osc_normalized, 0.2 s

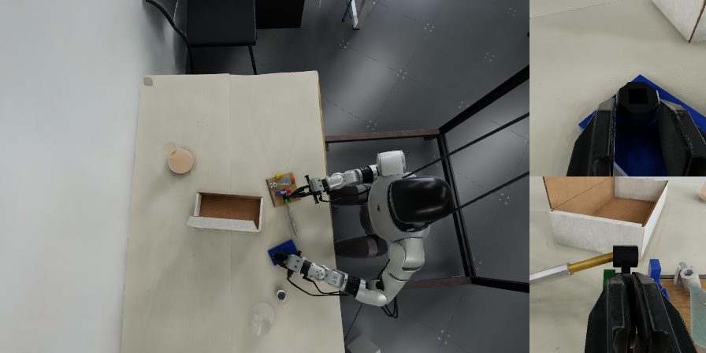R 286 -107 66, 98 18 -12, 18 -98 0, 6. L 372 112 20, 81 -44 -37, -48 -88 0, 24. Camera 417 89 1143, -2 -25 -97, -100 10 0

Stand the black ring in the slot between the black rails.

[0.000, 0.000, 0.000, 0.000, 0.000, 0.000, 1.00, 0.000, 0.000, 0.000, 0.003, 0.003, 0.016, 0.75]
